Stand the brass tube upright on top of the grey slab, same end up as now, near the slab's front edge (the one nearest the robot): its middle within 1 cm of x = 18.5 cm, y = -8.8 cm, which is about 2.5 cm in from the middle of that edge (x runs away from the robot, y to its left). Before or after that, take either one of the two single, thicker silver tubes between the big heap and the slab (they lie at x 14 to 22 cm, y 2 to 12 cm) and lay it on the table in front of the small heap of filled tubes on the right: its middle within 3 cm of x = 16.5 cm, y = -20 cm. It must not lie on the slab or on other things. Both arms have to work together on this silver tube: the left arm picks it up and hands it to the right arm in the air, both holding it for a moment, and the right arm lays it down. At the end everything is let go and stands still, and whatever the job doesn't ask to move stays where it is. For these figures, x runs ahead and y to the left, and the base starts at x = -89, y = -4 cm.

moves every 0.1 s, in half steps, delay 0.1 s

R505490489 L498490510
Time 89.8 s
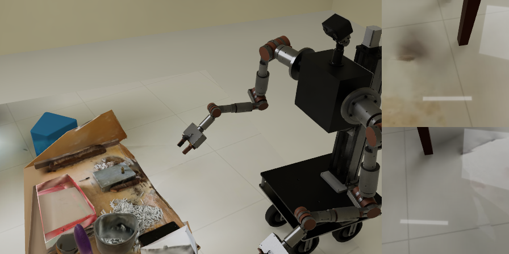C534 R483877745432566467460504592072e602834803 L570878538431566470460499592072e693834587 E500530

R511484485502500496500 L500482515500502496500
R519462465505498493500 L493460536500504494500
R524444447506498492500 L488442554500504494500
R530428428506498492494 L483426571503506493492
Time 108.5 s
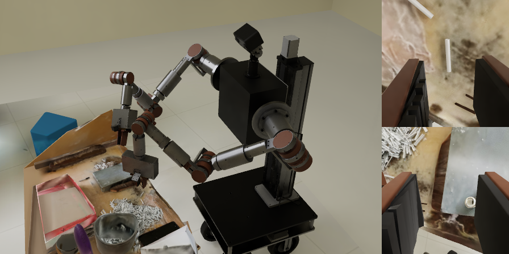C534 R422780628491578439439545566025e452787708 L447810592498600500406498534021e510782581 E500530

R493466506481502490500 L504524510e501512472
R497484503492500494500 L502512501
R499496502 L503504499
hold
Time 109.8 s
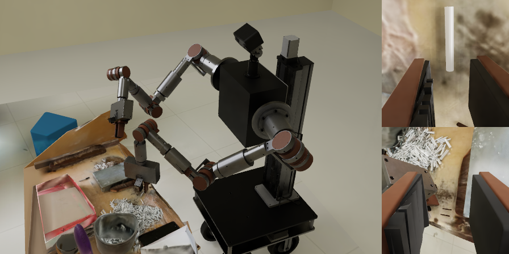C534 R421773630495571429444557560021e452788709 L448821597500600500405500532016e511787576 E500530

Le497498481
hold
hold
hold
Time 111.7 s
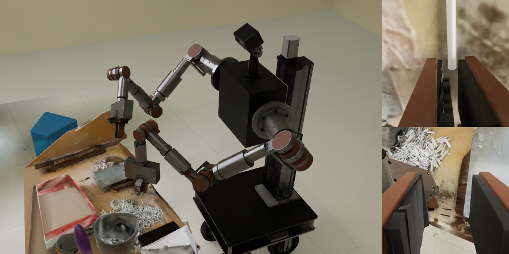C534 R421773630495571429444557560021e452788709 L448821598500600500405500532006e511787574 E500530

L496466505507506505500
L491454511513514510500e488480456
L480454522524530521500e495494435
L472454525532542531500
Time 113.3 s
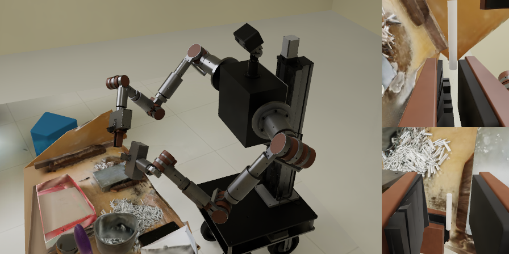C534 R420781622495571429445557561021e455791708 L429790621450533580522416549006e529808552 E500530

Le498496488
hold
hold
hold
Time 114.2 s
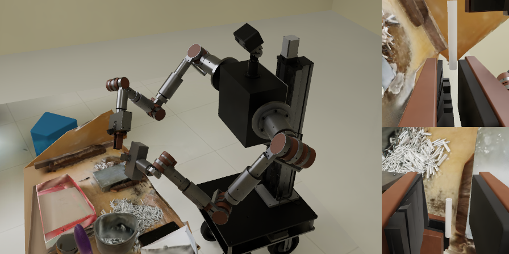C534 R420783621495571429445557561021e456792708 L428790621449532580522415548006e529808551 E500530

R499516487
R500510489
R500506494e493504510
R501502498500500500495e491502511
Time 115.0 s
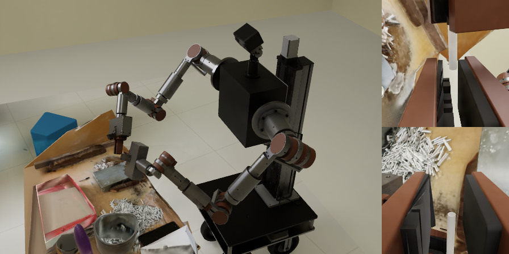C534 R420786617495571429444557560013e456793709 L428790621449532580522415548006e529808551 E500530

R500500500500500500495
R500500500500500500495
R500500500500500500495
R500500500500500500495
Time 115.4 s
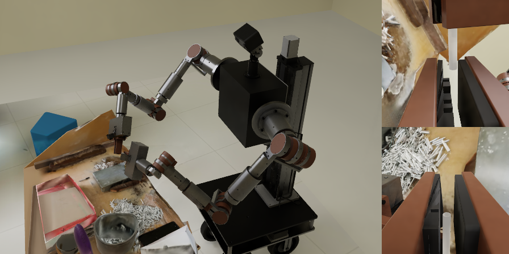C534 R420787618495571430445557561005e456793709 L428790621449532580522415548006e529808551 E500530

hold
hold
R500500500500500500507
hold
hold
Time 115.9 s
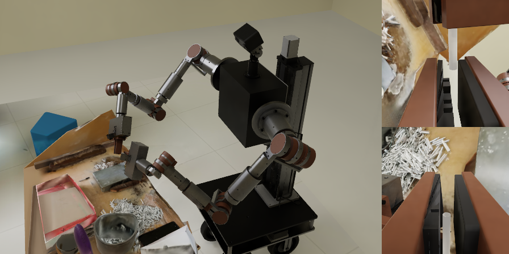C534 R420787618495571430445557561005e456793709 L428790621449532580522415548006e529808551 E500530

hold
L500500500500500500516
L500500500500500500516
L500500500500500500505
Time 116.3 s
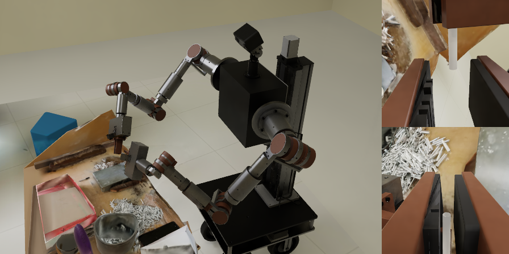C534 R420787618495571430444557561005e456793709 L428790621449532580522415548016e529808551 E500530

hold
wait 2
L504496491
L509494484
R499506513506500500500 L521486472496498498513
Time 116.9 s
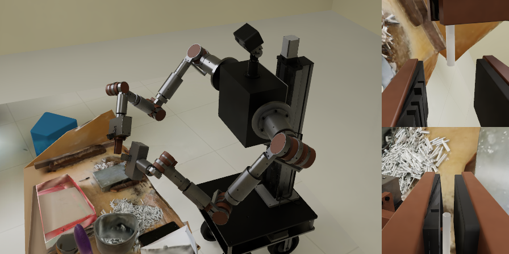C534 R420787618495571430444557561005e455792709 L429789621450532580523415548021e530808550 E500530

R496512524515500500500 L530478460494498498513
R492522544531500498500 L533470458490496498529
R491528563543500496500 L536468461486492496526
R486528574549502497500 L527474472488494497519
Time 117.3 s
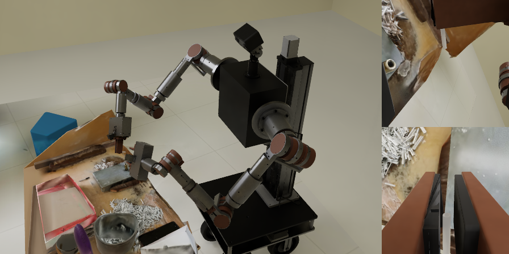C534 R420790623496579439445549567005e453789709 L435785614449537578519417552053e531808545 E500530

R484532578551502498500 L517482481493498497511
R484532578551500498500 L507490490
R486534579552500496500 L501496498
R488540564542500498500
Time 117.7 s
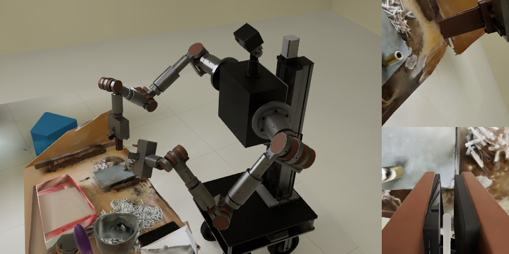C534 R417799642499598478447518583005e446779709 L439781609448542574516420557071e530805542 E500530

R490546548533500499500
R494560530520500498500
R497566512509500499500
R501562507
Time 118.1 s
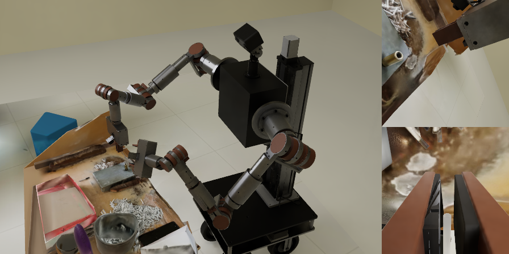C534 R415809651501600499447501585005e444777710 L439781609448542574516420557071e530805542 E500530

R501554503e501526518
R502538501e497518516
R501526503
R499514502
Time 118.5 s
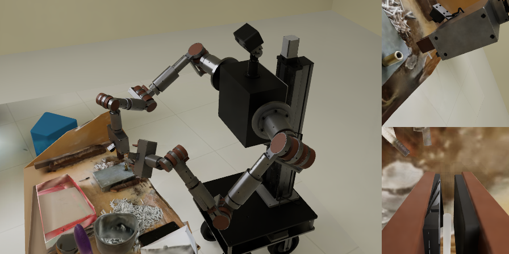C534 R415819651501600500446500584005e445781713 L439781609448542574516420557071e530805542 E500530

R499508502
hold
hold
hold
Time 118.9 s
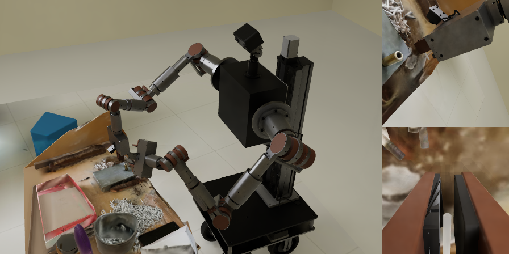C534 R415821651501600500446500584005e445782713 L439781609448542574516420557071e530805542 E500530

hold
R500500500500500500514
R500500500500500500514
R500500500500500500505
hold
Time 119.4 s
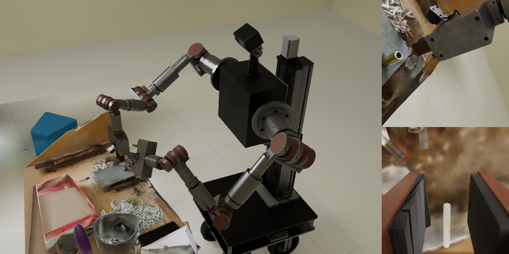C534 R415821651501600500446500584019e445782713 L439781609447542574516420557071e530805542 E500530

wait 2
R500490500
R500480500
R498454499495498507512
R499432497491496511512
R497416497485496520531
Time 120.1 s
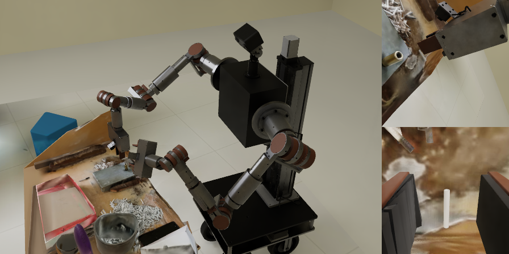C534 R415816651499600499446500584028e444781713 L439781609447542574516420557071e530805542 E500530

R496406498481494529528
R496428498485494524522
R498452499489496517513
R500476500494498508500
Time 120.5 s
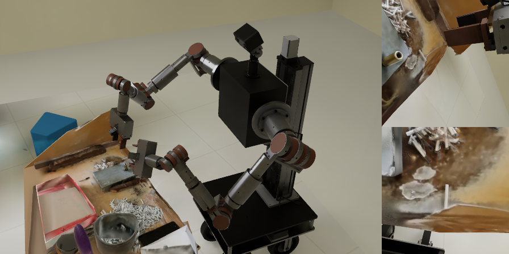C534 R415797651481597486442500582070e442779715 L439781609447542574516420557071e530805542 E500530

R499496502e492494509
Re492494508
hold
hold
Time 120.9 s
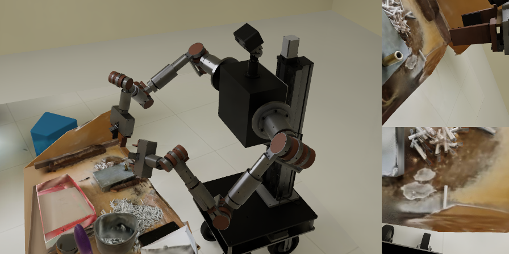C534 R415796651479597485442500581072e440779717 L439781609448542574516420557071e530805542 E500530

hold
hold
hold
hold
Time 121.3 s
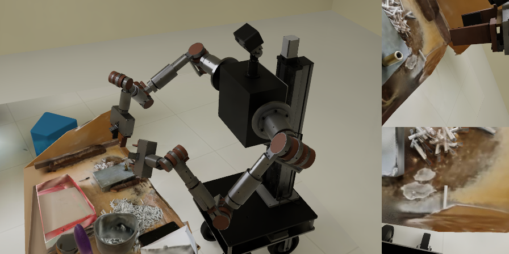C534 R415796651479597485442500581072e440779717 L439781609448542574516420557071e530805542 E500530

hold
hold
hold
hold
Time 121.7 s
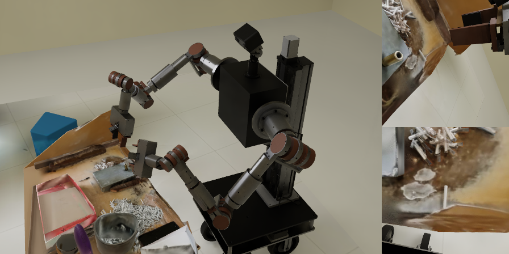C534 R415796651479597485442500581072e440779717 L439781609448542574516420557071e530805542 E500530

hold
hold
hold
hold
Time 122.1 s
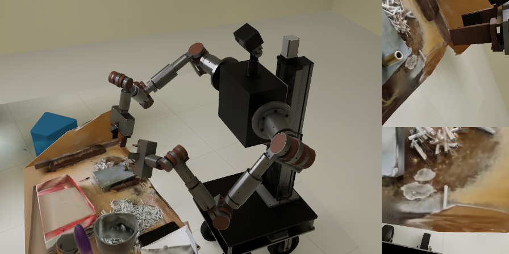C534 R415796651479597485442500581072e440779717 L439781609448542574516420557071e530805542 E500530

done
